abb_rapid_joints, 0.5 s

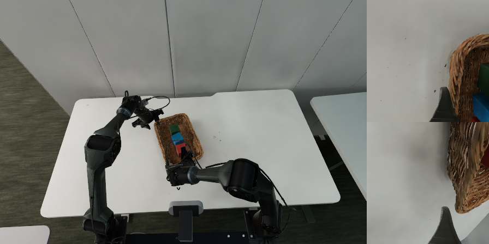R joints 69 117 -69 -46 63 -3, 255 -40 104, 53 -31 -79, 85 22 48, 49. L joints -13 129 -105 -14 61 -25, 466 151 111, 9 -25 -96, 27 -93 27, 48. Camera -91 -4 980, 54 0 -84, -4 -100 -2
T_ROB_R: MoveAbsJ [68.9,116.7,-69.1,-46.1,63.1,-3.0], vmax, fine, tool0;
T_ROB_R: g_MoveTo 48.6;
T_ROB_L: MoveAbsJ [-13.1,128.9,-105.0,-14.4,61.0,-24.8], vmax, fine, tool0;
T_ROB_L: g_MoveTo 48.3;

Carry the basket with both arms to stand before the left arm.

T_ROB_R: MoveAbsJ [68.8,117.0,-69.4,-45.9,64.9,-3.5], vmax, fine, tool0;
T_ROB_R: g_MoveTo 47.9;
T_ROB_L: MoveAbsJ [-13.5,129.0,-105.3,-14.4,61.7,-25.0], vmax, fine, tool0;
T_ROB_L: g_MoveTo 47.7;
